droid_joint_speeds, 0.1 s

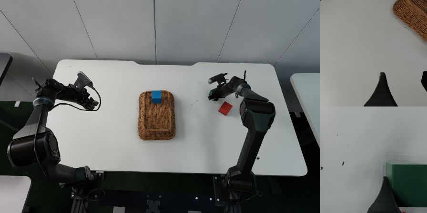R joints -5 127 -85 18 35 -48, 486 -316 37, 31 16 -94, 46 -89 0, 49. L joints 17 86 -60 -30 56 74, 337 314 211, 35 -32 -88, -69 -72 -1, 56. Camera -104 -11 970, 48 1 -88, 3 -100 0

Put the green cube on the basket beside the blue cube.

[0.08, -0.39, -0.28, -0.22, 0.63, 0.38, 0.66, 0.00, 0.00, 0.00, 0.00, 0.00, 0.00, 0.42]
